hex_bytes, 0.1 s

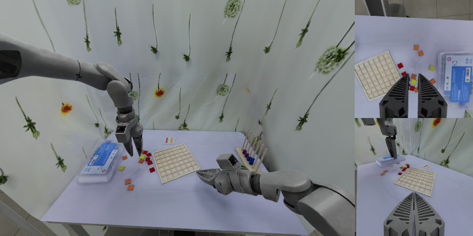R 95 515 381, -59 58 56, 69 0 72, 0. L -212 479 474, 0 100 0, -100 0 -1, 31. Base. Camera 590, 0 50 86, 100 1 0

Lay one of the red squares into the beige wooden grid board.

800800800800800800FFF800800800800800800BD383C7FB7FB
